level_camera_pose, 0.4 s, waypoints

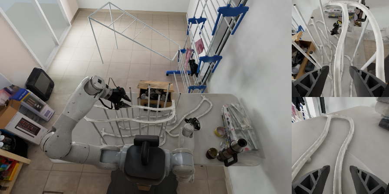R 465 1318 630, 52 55 65, 78 0 -62, 36. L -94 819 506, 66 75 3, 3 2 -100, 35. Camera 1379, 1 83 56, 100 -1 0
R616829408552555565578500438036 L476705376566575503503502400035

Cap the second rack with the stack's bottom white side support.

R615839407551555566579501438036 L476705376566575503503502400036
